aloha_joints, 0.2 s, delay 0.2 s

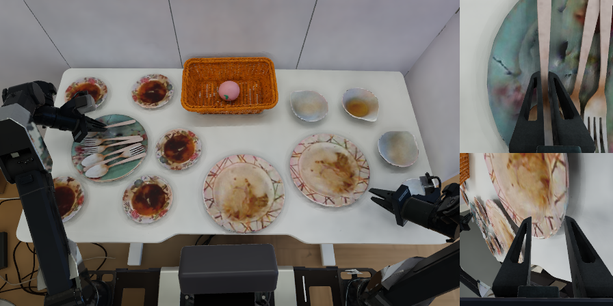R joints -44 116 -30 4 51 2, 248 -395 62, 56 55 -62, -44 -43 -79, 31. L joints 19 160 -133 65 -42 90, 477 382 37, 21 -63 -75, -95 -32 0, 9. Camera 2 -2 856, 43 -1 -90, -1 -100 0
[0.334, 2.785, -2.316, 1.134, -0.737, 1.579, 0.10, -0.774, 2.025, -0.523, 0.077, 0.898, 0.030, 0.32]

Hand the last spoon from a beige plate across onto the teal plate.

[0.337, 2.791, -2.332, 1.142, -0.736, 1.584, 0.25, -0.774, 2.023, -0.520, 0.075, 0.898, 0.031, 0.33]
